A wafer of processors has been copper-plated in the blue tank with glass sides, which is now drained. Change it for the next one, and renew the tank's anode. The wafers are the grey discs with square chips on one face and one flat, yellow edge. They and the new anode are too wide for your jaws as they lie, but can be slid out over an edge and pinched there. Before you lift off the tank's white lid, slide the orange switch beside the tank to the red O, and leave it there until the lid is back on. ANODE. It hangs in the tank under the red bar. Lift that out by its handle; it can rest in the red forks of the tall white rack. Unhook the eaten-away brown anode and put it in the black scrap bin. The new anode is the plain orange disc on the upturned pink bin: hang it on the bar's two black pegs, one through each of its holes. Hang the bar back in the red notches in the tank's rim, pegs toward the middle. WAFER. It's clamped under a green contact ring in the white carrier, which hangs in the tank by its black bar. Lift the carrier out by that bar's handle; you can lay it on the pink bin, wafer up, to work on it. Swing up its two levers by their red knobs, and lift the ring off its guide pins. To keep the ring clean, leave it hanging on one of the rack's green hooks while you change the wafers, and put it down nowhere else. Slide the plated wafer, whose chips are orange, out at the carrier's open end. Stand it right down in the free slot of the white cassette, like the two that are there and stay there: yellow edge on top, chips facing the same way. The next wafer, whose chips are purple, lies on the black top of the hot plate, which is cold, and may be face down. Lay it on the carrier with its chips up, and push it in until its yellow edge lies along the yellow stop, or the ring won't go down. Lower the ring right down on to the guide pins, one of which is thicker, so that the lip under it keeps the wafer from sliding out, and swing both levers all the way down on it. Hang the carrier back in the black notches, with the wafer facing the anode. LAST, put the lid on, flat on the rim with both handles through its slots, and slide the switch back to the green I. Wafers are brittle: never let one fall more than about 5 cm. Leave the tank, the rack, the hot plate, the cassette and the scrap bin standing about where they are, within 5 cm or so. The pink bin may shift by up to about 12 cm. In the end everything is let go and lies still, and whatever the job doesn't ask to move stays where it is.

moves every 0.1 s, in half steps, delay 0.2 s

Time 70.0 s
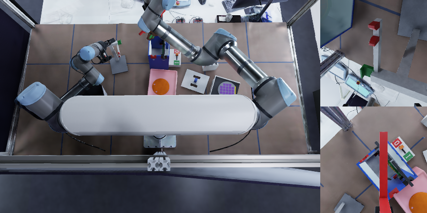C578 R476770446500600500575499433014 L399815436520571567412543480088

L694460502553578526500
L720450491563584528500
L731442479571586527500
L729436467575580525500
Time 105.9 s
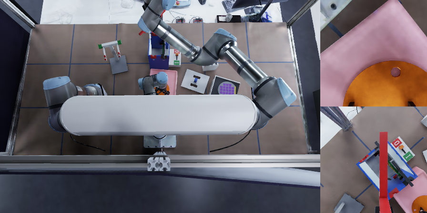C578 R476770446500600500575499433014 L492875362500600501427500568074

L503482528500482500500
L501488534500476500500
L502494540500472500500
L502498542500470500500
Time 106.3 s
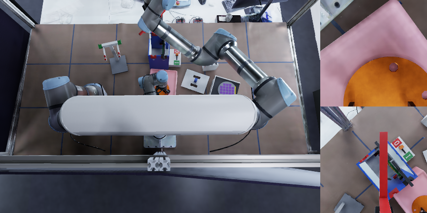C578 R476770446500600500575499433014 L492872364501600501424500565074

L502500546500466500500
L502502548500466500500
L502502548498466500500
L502502548498464500500
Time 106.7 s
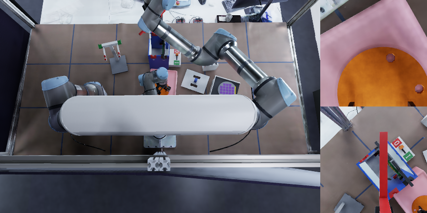C578 R476770446500600500575499433014 L493872369501600501416500555074

L502502546498466500500
L502502544498466500500
L501502536500472500500
L501504534500476500500
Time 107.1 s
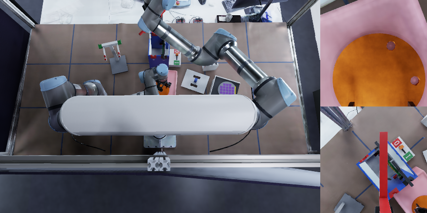C578 R476770446500600500575499433014 L493872374501600500409500542074

L501504532500478500500
L501504530500478502500
L501502528500480502500
L501502526500480502500
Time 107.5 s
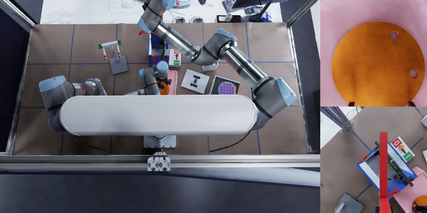C578 R476770446500600500575499433014 L493872379501600500405501532074

L501502522500484500500
L501506518500488500500
L501508516500492500500
L501510514
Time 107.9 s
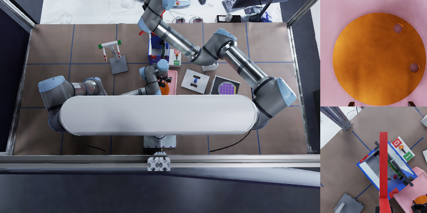C578 R476770446500600500575499433014 L493872382500600500403500525074

L502510512
L502510512
L502508510
L500510506
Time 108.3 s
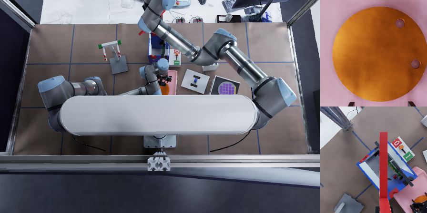C578 R476770446500600500575499433014 L494873384500600500402500522074

L500510504
L500510502
L500512500
L500512500
